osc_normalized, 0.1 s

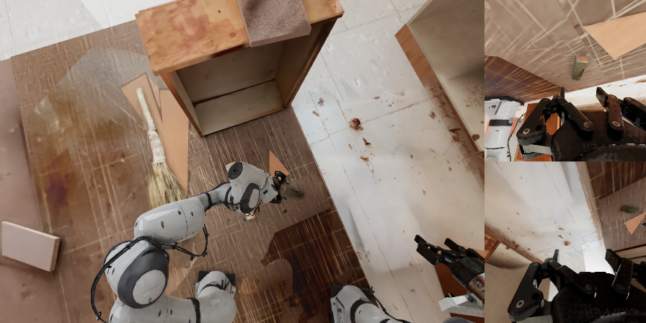R 345 -369 398, 48 -1 -88, 1 100 -1, 87. L 468 30 103, -10 -67 -73, 99 -15 0, 65. Camera 404 225 1095, 18 2 -98, 10 -100 0

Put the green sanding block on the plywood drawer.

[0.000, 0.000, 0.000, 0.000, 0.000, 0.000, -0.99, 0.003, -0.015, -0.012, -0.002, 0.003, -0.004, -0.48]
